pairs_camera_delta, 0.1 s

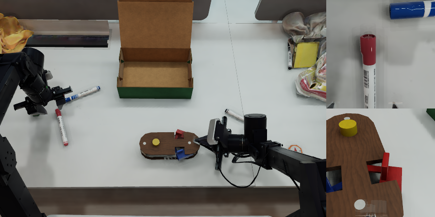R 105 100 833, -90 -1 43, 22 -88 43, 0. L -357 5 859, -1 45 89, 93 -32 18, 34. Camera 848, 1 -46 -89

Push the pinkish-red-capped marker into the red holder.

R: position x=+2 y=+8 z=+7 rotation rx=-2.0 ry=+1.6 rz=+0.3 | L: rotation rx=-0.1 ry=+0.0 rz=+0.0 grip=+1
